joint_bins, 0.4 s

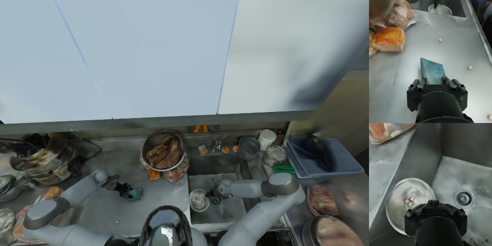R joints 49 36 -130 117 117 -16 11, 358 -219 316, 19 31 -93, 38 -90 -22, 2. L joints 132 19 -60 -91 -49 -3 60, 369 298 377, -10 -58 -81, -99 -3 14, 39. Camera -65 -51 1569, 68 -3 -73, -5 -100 -1

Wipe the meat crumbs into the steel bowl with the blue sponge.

128 128 128 128 128 128 128 0 128 130 125 91 118 161 92 62
